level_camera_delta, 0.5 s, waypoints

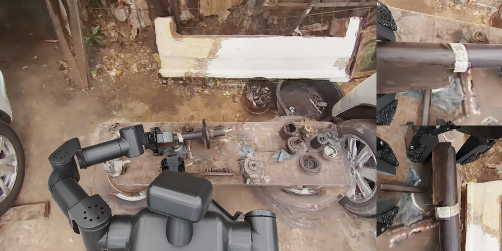R -53 1283 417, -9 66 75, 99 2 11, 36. L -113 1280 508, 28 91 30, 14 27 -95, 70. Camera 1317, 2 90 43, 100 -2 0

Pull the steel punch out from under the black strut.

R502513511500500499501 L507481503499501506459
